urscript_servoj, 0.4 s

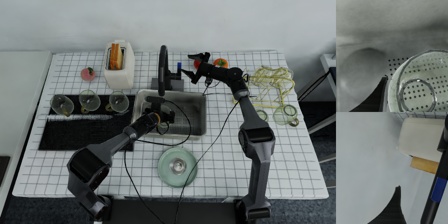R joints 7 131 -118 78 48 74, 578 -54 227, 51 81 -27, -85 44 -30, 65. L joints -35 105 -67 25 19 -48, 401 53 85, 55 -23 -80, -19 -97 14, 89. Camera 9 -1 937, 42 3 -91, 3 -100 -2
servoj([0.1165, 2.2896, -2.0529, 1.3559, 0.8384, 1.2832]) # right
rq_move(90) # right
servoj([-0.6130, 1.8388, -1.1667, 0.4369, 0.3366, -0.8438]) # left
rq_move(29) # left

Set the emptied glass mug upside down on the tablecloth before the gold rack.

servoj([0.0814, 2.0665, -1.7864, 1.2758, 0.8718, 1.2553]) # right
rq_move(80) # right
servoj([-0.5158, 1.8283, -1.2788, -0.1704, 0.4612, -0.5006]) # left
rq_move(134) # left
